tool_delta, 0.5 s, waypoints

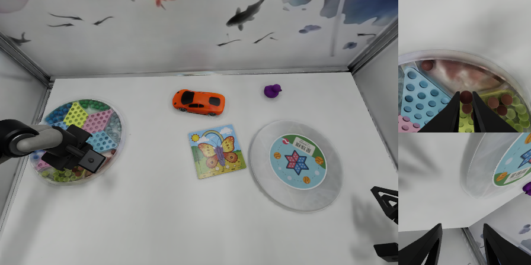R 455 466 33, -8 72 69, -80 -46 38, 44. L -298 501 133, 10 99 -7, -46 -1 -89, 13. Camera 551, 1 92 39, 100 -1 0

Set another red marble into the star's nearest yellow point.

R500500500500500500502 L476520492502494487496
